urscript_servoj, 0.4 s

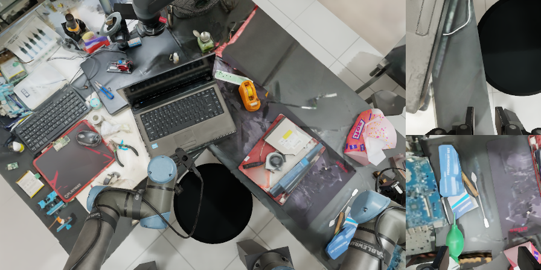R joints -132 -71 -114 -84 89 -154, 170 -619 274, 0 0 -100, 93 37 0, 76. L joints -110 -100 -121 -50 91 43, 397 4 69, -1 0 -100, -88 -47 1, 26. Camera 277 -89 1241, 21 -5 -98, -21 -98 0
servoj([-2.3053, -1.2388, -1.9939, -1.4652, 1.5468, -2.6910]) # right
rq_move(34) # right
servoj([-1.9113, -1.7401, -2.1103, -0.8748, 1.5944, 0.7449]) # left
rq_move(180) # left

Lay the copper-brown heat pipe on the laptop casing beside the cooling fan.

rq_move(36) # right
servoj([-1.6579, -1.4781, -2.4782, -0.7616, 1.5967, 0.7390]) # left
rq_move(179) # left
